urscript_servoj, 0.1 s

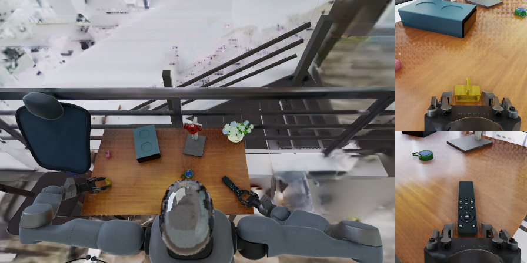R joints -15 -7 -79 120 50 16 2, 285 -269 12, 58 51 -64, 66 -75 1, 51. L joints -32 -7 117 -59 -77 -36 61, 365 535 14, 45 -63 -63, -82 -58 0, 57. Camera -94 -32 1268, 55 1 -84, -1 -100 -1
servoj([-0.2594, -0.1267, -1.3717, 2.0985, 0.8738, 0.2843, 0.0350]) # right
rq_move(129) # right
servoj([-0.5620, -0.1168, 2.0450, -1.0239, -1.3373, -0.6214, 1.0570]) # left
rq_move(113) # left

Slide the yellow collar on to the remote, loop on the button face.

servoj([-0.2592, -0.1255, -1.3732, 2.1023, 0.8777, 0.2824, 0.0450]) # right
rq_move(233) # right
rq_move(214) # left
